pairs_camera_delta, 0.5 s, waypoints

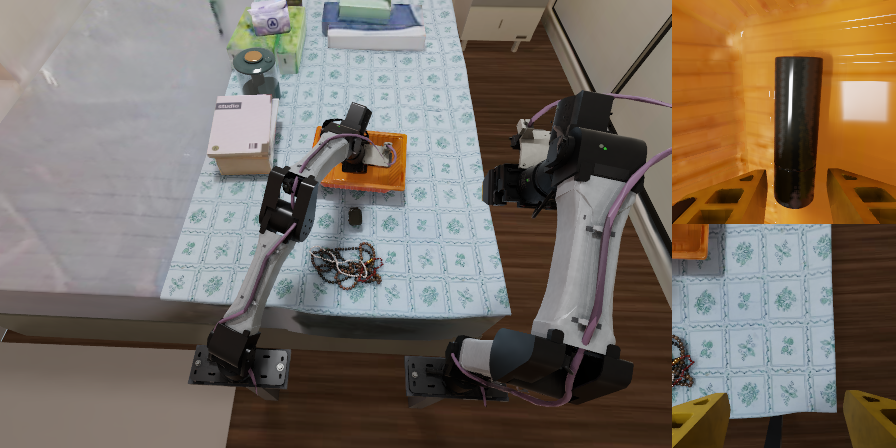R 314 -54 657, 2 8 100, 100 5 -3, 58. L 76 -186 1075, 29 6 96, -9 100 -3, 31. Camera 843, 0 -52 -85

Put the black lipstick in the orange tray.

R: position x=+0 y=+0 z=+0 grip=-1 | L: position x=-1 y=+3 z=-1 rotation rx=-0.3 ry=+0.1 rz=-0.1 grip=-1
